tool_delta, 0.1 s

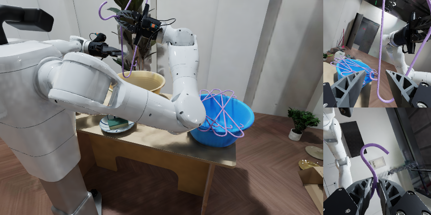R -158 55 749, -94 -32 10, 33 -89 31, 13. L -188 212 861, 95 2 -32, -28 -43 -86, 36. Camera 637, 0 51 86, 100 0 0

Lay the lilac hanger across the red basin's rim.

R500500500500500500487 L542499513488514501499
